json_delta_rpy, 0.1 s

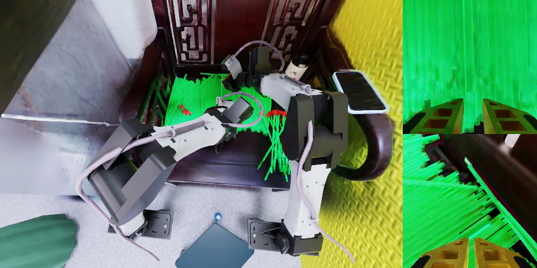R 570 -29 46, 45 65 -61, 83 -55 2, 3. L 366 -22 24, 47 1 -89, -2 -100 -2, 15. Camera 95 9 613, 36 7 -93, 9 -100 -4

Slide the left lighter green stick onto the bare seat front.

{"right": {"rotation": {"roll": 0.0, "pitch": -0.1, "yaw": 0.0}}, "left": {"position": {"x": -1.2, "y": 1.1, "z": 0.2}, "rotation": {"roll": 0.2, "pitch": -1.1, "yaw": -0.2}}}
